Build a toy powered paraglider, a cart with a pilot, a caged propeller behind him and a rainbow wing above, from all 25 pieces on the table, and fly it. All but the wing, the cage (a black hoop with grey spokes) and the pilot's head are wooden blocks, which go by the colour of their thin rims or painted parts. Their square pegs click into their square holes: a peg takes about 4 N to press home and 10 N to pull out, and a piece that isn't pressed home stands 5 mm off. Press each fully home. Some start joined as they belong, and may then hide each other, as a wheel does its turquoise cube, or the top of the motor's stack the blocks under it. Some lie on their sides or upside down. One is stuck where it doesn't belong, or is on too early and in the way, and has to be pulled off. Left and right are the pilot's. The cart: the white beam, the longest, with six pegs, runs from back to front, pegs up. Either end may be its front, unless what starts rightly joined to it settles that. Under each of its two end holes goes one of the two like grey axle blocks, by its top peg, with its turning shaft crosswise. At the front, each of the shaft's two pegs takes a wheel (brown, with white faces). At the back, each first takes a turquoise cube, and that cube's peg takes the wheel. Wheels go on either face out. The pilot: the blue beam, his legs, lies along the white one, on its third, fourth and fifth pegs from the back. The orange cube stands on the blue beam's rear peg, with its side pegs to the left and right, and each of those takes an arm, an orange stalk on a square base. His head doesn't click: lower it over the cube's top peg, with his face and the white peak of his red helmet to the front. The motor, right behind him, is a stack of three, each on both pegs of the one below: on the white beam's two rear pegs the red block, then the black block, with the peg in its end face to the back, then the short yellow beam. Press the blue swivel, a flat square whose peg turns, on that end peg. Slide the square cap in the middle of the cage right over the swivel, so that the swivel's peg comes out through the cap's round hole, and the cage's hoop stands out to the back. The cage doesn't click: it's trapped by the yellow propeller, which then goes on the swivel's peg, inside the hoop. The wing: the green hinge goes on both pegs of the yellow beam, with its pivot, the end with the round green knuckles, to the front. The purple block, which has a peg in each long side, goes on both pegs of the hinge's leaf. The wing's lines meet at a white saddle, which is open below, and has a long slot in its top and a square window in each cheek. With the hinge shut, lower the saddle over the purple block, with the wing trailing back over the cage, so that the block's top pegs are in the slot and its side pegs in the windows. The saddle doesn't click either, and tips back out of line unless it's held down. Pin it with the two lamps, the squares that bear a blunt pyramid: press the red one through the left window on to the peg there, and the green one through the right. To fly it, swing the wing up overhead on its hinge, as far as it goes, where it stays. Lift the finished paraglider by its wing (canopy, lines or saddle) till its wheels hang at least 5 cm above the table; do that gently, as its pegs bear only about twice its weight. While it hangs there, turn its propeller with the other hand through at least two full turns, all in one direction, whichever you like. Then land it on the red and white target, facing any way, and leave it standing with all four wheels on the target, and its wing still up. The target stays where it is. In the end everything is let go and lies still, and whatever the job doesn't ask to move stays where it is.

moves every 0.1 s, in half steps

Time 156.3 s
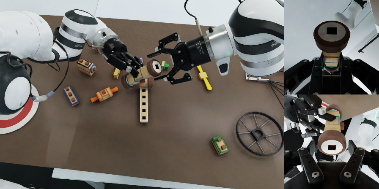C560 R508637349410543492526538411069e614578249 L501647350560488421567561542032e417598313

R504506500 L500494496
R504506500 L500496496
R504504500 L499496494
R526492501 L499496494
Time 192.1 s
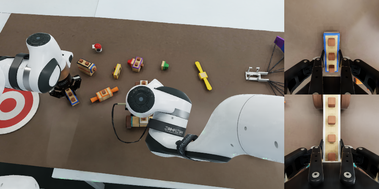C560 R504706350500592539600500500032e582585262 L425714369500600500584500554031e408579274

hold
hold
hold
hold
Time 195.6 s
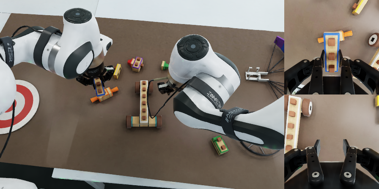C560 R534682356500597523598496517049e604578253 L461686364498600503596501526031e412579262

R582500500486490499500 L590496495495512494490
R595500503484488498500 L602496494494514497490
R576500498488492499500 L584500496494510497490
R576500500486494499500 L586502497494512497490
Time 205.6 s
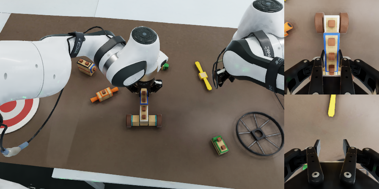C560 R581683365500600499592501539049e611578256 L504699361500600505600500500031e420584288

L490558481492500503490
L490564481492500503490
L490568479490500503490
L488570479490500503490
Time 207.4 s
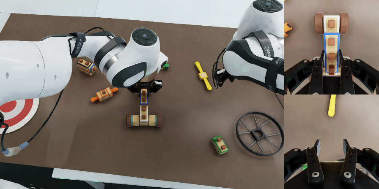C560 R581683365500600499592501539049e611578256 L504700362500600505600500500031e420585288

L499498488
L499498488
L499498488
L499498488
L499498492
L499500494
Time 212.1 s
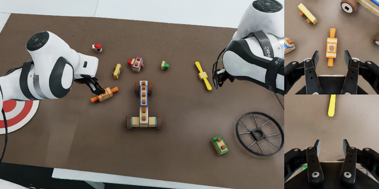C560 R581683365500600499592501539049e611579256 L459694368529594517554499416061e405578259

L506526499504514498500
L512524501502508498500
L517524504500506498500
L517526504
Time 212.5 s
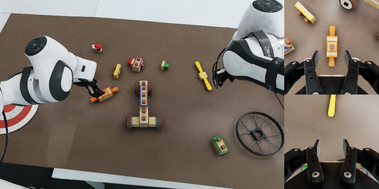C560 R581683365500600499592501539049e611579256 L458697368530594518550500414061e405578261

L517528504
L517524504
L517518504
L517512504
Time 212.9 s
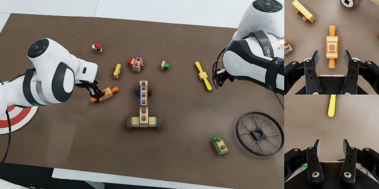C560 R581683365500600499592501539049e611579256 L458700368530594517550500413061e405578263

L517508504
L515506505
L515506505
L515506505
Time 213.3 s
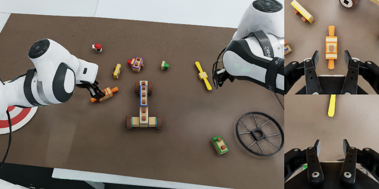C560 R581683365500600499592501539049e611579256 L459700368530594517549500413061e405578264

L511504505
L509500505
L505498506
L502498504
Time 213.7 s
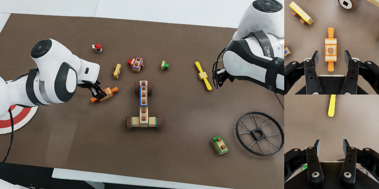C560 R581683365500600499592501539049e611579256 L461701368531594517549499413061e406578265

hold
hold
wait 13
L500510500
L502522500
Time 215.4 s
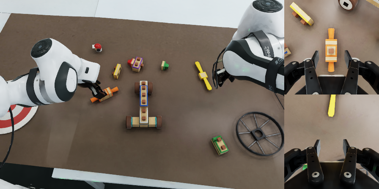C560 R581683365500600499592501539049e611579256 L461701369531594517549499413061e406578266

L504534502
L504542504
L507544505
L509540507
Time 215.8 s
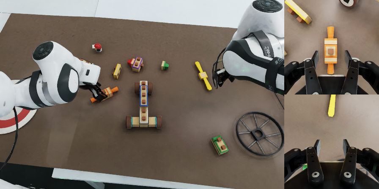C560 R581683365500600499592501539049e611579256 L461705368531594515549498413061e407578269

L509532505
L509526507
L507522507
L507522509
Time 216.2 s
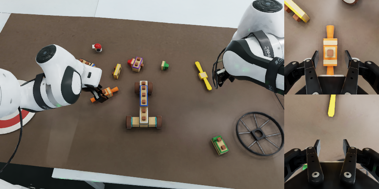C560 R581683365500600499592501539049e611579256 L461709368531594515549498413061e408579271

L507520509
L507514507
L507508507
L507504507
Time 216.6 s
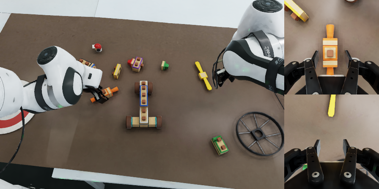C560 R581683365500600499592501539049e611579256 L461710368531594515549498413061e409579273

L507502507
L507502507
L507502507
L505504508
L505504506
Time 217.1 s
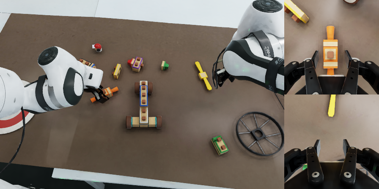C560 R581683365500600499592501539049e611579256 L462710369531594516549499413061e409579273

L502504504502500500460
L502502504500500500460
L500500502500500500460
L500500502500500500460
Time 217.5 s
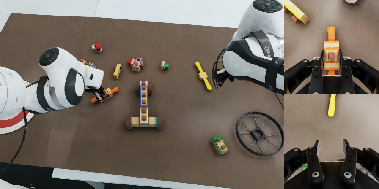C560 R581683365500600499592501539049e611579256 L462710369531594517549500413032e409579274

L498500500500500500469
L498500500500500500469
L498500500500500500469
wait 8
L500476498
L502454498
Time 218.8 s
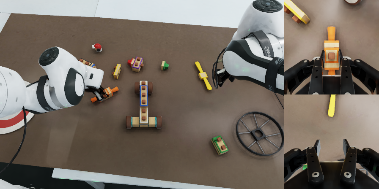C560 R581683365500600499592501539049e611579256 L462710370531594517549500413031e409579273

L519420490500512502490
L532390479500520502490
L553376465500526504490
L566374453500530504490
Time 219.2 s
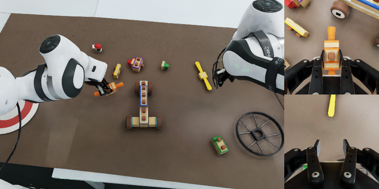C560 R581683365500600499592501539049e611579256 L469698369533593514539500408031e407578268

L581386442501532506490
L590402439501532506490
L585424443501528506490
L577440450501526508490
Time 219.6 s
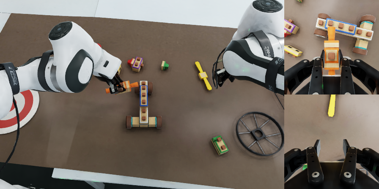C560 R581683365500600499592501539049e611579256 L485684361536593508522500402031e406578262

L564452457501522508490
L564466459501522508490
L564478461501520508490
L563488466501520508490
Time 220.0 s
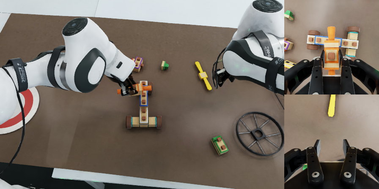C560 R581683365500600499592501539049e611579256 L497678355537593504510501400031e407578262

L542496478501514508490
L529516487499512508490
L517528492499510508490
L512534495501510508490
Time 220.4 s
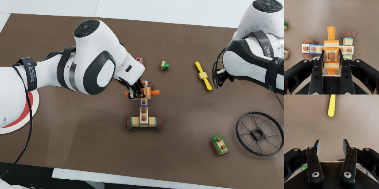C560 R581683365500600499592501539049e611579256 L503680352537593501504500400031e408578264

L512532495501508508490
L510522499503506506490
L504518502505504506490
L500516504505502506490
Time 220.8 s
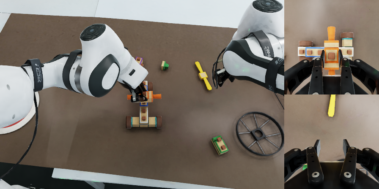C560 R581683365500600499592501539049e611579256 L505684351536593500501499400031e410579267

L496518504505502506490
L496520504505502506490
L494522503505502506490
L494520503
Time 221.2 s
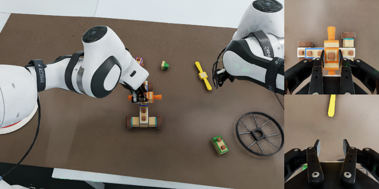C560 R581683365500600499592501539049e611579256 L505686352536593500501500400031e411579268

L492514501
L492510499
L492506499
L492504499
L492504499
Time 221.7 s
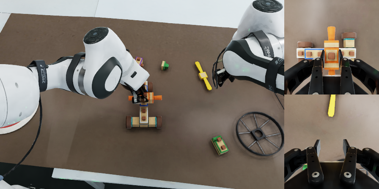C560 R581683365500600499592501539049e611579256 L505687352536593500500500400031e412579269

L490504499
L490502499
L492500501
L494498501
